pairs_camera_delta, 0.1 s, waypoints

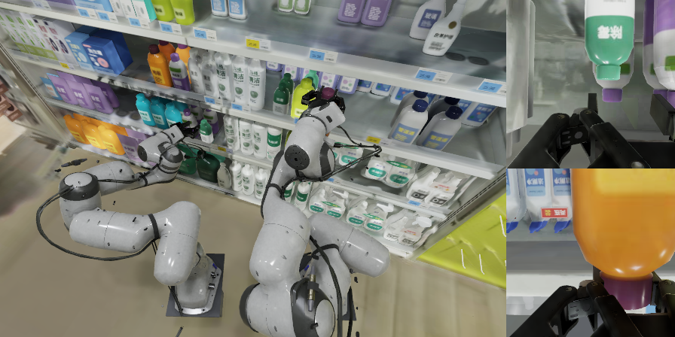R 252 -255 903, 41 -68 61, -91 -33 25, 42. L -301 -218 1370, 45 -46 76, -88 -37 29, 58. Camera 1140, -1 -60 -80

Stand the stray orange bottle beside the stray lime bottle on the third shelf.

R: position x=+5 y=-2 z=-1 rotation rx=-0.6 ry=-0.2 rz=-1.1 grip=-40 | L: position x=+0 y=+0 z=+0 rotation rx=-0.3 ry=-0.5 rz=+0.0 grip=+1
